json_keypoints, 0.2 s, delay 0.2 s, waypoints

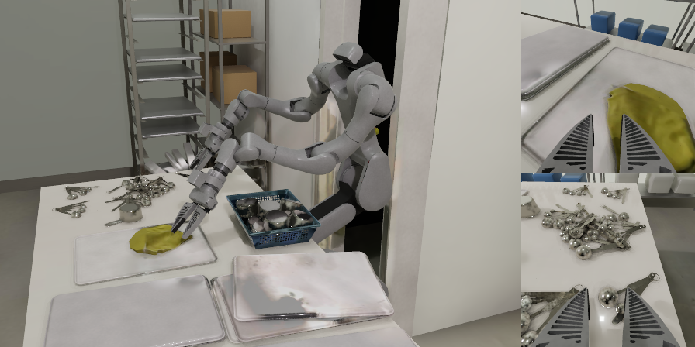R 499 -475 53, 64 3 -77, 4 -100 0, 62. L 693 145 58, 66 31 -68, 45 -89 3, 48. Camera 969 1687 830, -32 -88 -34, -94 34 0
{"right": {"points": [421.7, -478.5, 145.4, 496.8, -433.9, 53.6, 500.5, -515.4, 53.2]}, "left": {"points": [613.2, 108.3, 140.0, 708.0, 115.2, 59.3, 677.5, 175.7, 57.1]}}

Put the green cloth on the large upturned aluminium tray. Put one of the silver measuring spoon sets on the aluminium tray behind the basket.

{"right": {"points": [427.9, -478.9, 112.9, 503.3, -434.4, 20.9, 506.7, -517.6, 21.1]}, "left": {"points": [619.0, 113.5, 104.5, 714.9, 119.2, 24.8, 684.8, 180.9, 22.5]}}
